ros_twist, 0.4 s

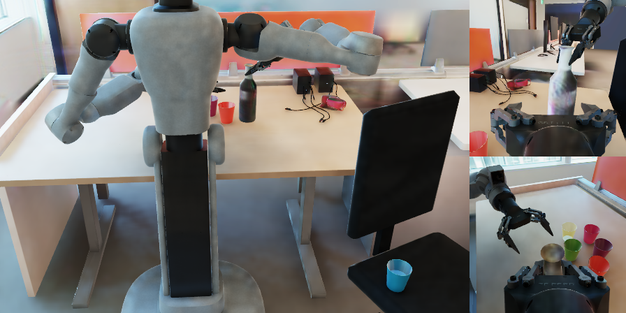R 307 -243 316, 31 75 -59, 92 -38 0, 29. L 313 -140 261, 25 -94 -24, -97 -26 0, 102. Camera -1460 -90 919, 87 -5 -48, -6 -100 0

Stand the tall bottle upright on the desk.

right_twist: {linear: {x: 0.026, y: 0.012, z: 0.008}, angular: {x: -0.02, y: 0.01, z: 0.05}}
right_gripper: {position: 0.000}
left_twist: {linear: {x: -0.008, y: -0.025, z: 0.002}, angular: {x: -0.01, y: 0.00, z: -0.07}}
left_gripper: {position: 0.102}
